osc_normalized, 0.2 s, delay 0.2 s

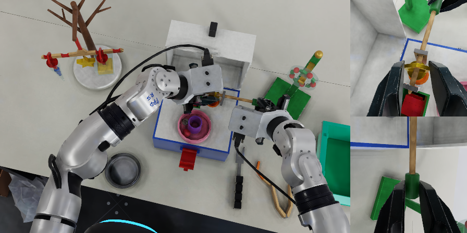R 394 -176 131, 66 30 -69, 73 -4 68, 13. L 399 -77 144, 29 -68 -67, -95 -27 -15, 26. Camera 74 -52 946, 30 6 -95, 18 -98 0

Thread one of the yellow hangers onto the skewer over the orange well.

[-0.005, -0.003, -0.009, 0.001, 0.009, -0.003, 1.00, 0.000, 0.000, 0.000, -0.003, 0.000, -0.013, -0.01]
